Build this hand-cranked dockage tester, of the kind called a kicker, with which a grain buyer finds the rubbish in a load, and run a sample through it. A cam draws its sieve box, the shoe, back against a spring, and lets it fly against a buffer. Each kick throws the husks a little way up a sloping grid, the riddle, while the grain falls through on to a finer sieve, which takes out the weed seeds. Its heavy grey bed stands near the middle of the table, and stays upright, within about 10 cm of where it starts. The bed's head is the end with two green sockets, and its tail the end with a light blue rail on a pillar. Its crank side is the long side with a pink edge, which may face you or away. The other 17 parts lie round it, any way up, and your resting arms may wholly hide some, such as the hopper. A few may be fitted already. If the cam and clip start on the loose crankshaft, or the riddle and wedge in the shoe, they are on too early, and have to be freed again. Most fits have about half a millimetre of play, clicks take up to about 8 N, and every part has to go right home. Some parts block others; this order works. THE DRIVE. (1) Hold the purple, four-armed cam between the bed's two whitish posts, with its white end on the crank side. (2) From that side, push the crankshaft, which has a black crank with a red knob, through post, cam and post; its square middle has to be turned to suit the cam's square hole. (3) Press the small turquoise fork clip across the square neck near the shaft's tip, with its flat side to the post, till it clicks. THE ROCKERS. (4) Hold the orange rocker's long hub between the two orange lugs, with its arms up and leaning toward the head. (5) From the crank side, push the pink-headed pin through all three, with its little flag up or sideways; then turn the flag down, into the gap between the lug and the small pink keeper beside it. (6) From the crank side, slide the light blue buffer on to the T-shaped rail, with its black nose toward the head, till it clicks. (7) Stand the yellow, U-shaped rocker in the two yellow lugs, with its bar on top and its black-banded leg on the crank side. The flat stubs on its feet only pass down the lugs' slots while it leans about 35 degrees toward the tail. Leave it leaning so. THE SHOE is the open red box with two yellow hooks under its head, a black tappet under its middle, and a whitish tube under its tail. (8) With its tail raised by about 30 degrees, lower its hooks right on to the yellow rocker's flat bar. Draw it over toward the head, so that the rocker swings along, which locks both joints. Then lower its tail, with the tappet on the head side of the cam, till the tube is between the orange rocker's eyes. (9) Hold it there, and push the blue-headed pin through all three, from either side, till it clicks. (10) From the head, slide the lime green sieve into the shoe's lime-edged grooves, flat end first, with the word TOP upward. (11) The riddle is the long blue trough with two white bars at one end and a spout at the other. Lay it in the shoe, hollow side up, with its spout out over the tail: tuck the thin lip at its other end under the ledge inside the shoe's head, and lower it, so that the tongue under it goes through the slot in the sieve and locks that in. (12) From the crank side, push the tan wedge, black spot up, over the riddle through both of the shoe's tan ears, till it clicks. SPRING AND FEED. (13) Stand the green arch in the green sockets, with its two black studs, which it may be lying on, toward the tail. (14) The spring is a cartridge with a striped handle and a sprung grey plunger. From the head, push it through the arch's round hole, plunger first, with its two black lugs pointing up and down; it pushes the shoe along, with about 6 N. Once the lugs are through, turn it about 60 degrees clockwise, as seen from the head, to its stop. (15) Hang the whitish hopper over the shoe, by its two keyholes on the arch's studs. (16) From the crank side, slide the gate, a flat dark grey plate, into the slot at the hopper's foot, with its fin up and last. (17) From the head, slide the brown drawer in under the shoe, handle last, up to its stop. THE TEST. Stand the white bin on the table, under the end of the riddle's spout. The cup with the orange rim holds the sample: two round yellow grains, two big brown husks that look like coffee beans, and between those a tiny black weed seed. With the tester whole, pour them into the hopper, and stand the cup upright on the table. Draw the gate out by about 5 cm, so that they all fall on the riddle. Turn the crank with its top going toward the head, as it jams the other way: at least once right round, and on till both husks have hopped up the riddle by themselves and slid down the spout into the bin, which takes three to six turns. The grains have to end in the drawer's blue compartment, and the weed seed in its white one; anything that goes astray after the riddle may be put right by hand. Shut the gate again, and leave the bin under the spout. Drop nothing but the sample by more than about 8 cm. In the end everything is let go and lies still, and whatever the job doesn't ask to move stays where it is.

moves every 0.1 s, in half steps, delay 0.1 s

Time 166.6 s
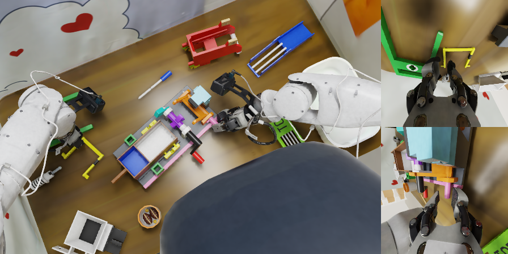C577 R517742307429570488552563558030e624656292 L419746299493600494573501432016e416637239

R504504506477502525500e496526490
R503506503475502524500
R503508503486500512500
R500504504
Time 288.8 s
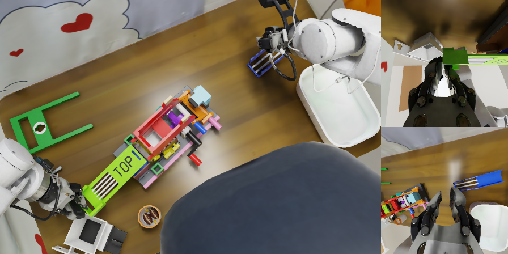C577 R543708356463584541591522536020e631631291 L434731252542586469572490569003e402621216

hold
hold
hold
hold
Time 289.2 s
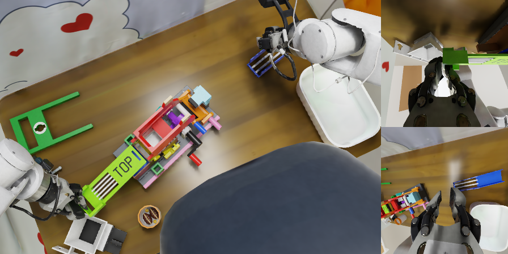C577 R543708356463584541591522536020e631631291 L434731252541586469572490569003e402621216

hold
hold
hold
hold
hold
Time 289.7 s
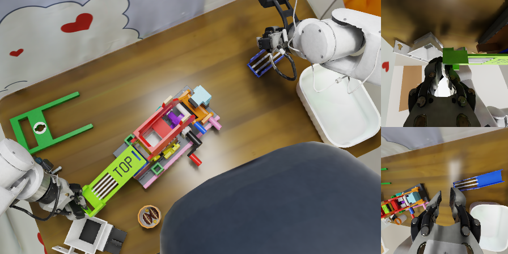C577 R543708356463584541591522536020e631631291 L434731252541586469572490569003e402621216

hold
hold
hold
hold
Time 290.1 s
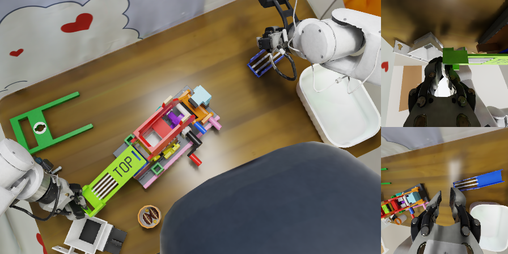C577 R543708356463584541591522536020e631631291 L434731252541586469572490569003e402621216

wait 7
L506498502501502498498
L508498506503502497498
L507498505
L503498503
hold
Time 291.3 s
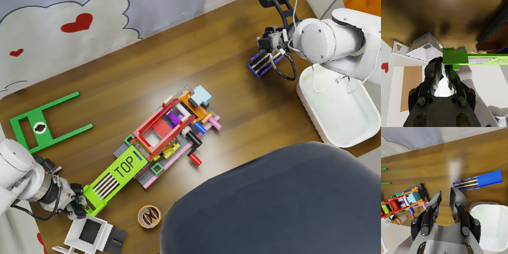C577 R543708356463584541591522536020e631631291 L435730252542586470572488568003e402621216

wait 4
L503498503
L507498505
L508498506
L508498506
L508498508
L508498508
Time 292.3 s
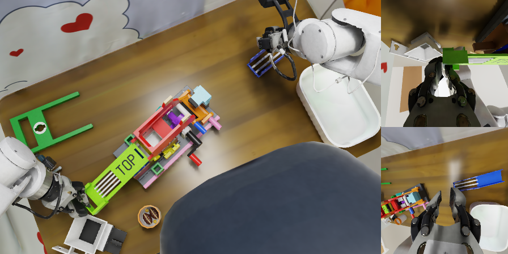C577 R543708356463584541591522536020e631631291 L436730253542586470572488568003e402621217

L508498508
L508500508
L504500506
hold
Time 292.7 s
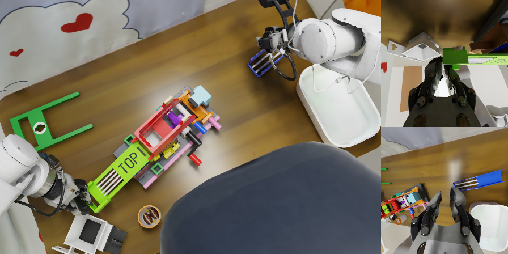C577 R543708356463584541591522536020e631631291 L437730254542586470572488568003e402621218

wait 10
L506498502
L510498506
L510498506
L510498506
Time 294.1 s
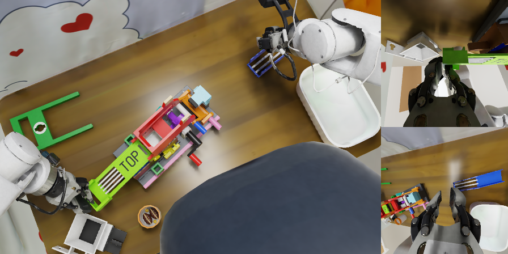C577 R543708356463584541591522536020e631631291 L438729256542586470572488568003e403621219

L512498507
L510498508
L510500508
L511500509
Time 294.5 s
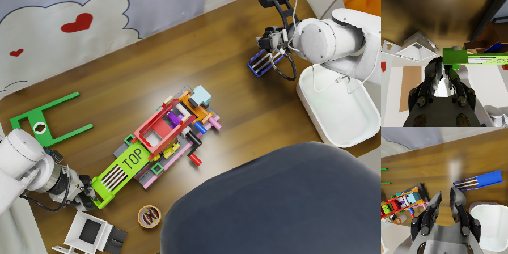C577 R543708356463584541591522536020e631631291 L440729257542586470572488568003e403621220

L510498508
L508498508
L510498508
L510500508
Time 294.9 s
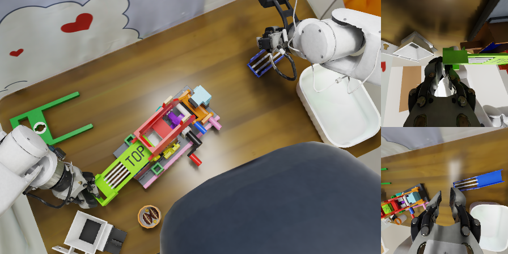C577 R543708356463584541591522536020e631631291 L442729259542586470572488568003e404621221

L510500508
L511500509
L510498508
L510498508
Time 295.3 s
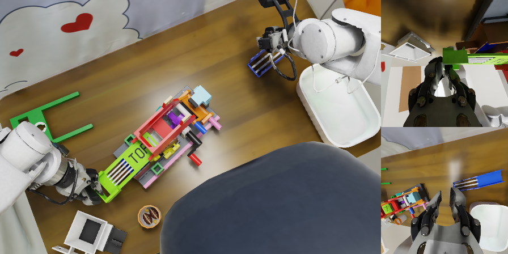C577 R543708356463584541591522536020e631631291 L444728261542586470572488568003e405621223

L511498509
L510500508
L510500508
L511498509
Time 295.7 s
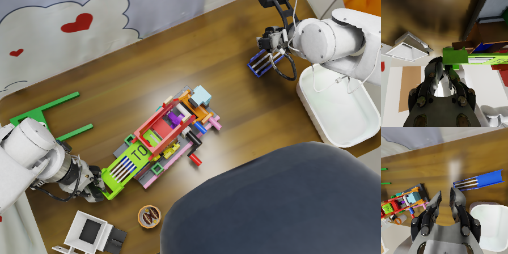C577 R543708356463584541591522536020e631631291 L446728263542586470572488568003e406622225

L510498508
L510500508
L511500509
L510498508
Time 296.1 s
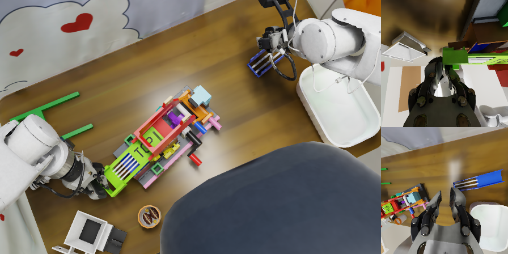C577 R543708356463584541591522536020e631631291 L447728264542586470572488568003e406622226

L510498508
L511498509
L510500508
L510500508
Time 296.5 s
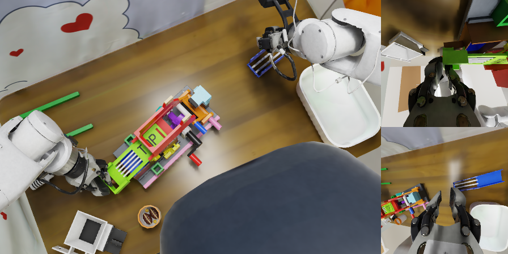C577 R543708356463584541591522536020e631631291 L449727266542586470572488568003e407622228

L511498509
L510498508
L510498508
L511498509
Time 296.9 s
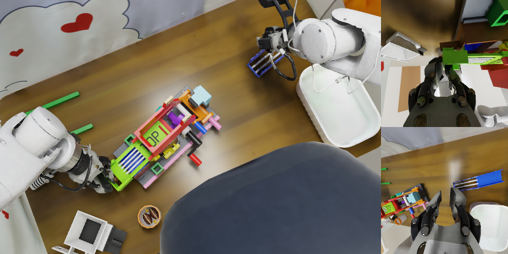C577 R543708356463584541591522536020e631631291 L451727268542586470572488568003e408622229

L510500508
L510500508
L511498509
L510498508
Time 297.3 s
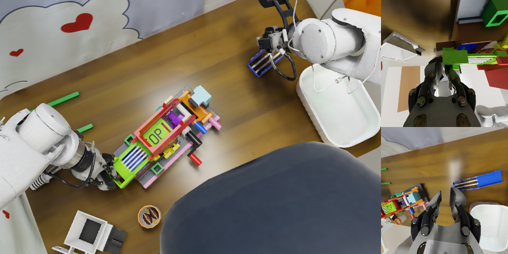C577 R543708356463584541591522536020e631631291 L453727269542586470572488568003e409622231

L510498508
L511498509
L510500508
L510500508
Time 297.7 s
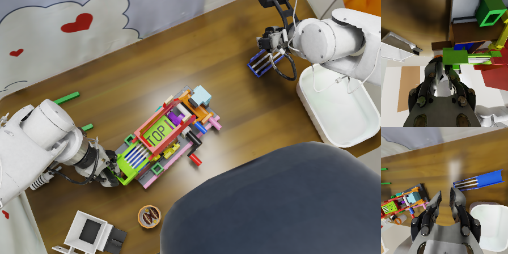C577 R543708356463584541591522536020e631631291 L455726272542586470572488568003e410623232

L511498509
L511498509
L510498508e512490514
L511498509e512490514
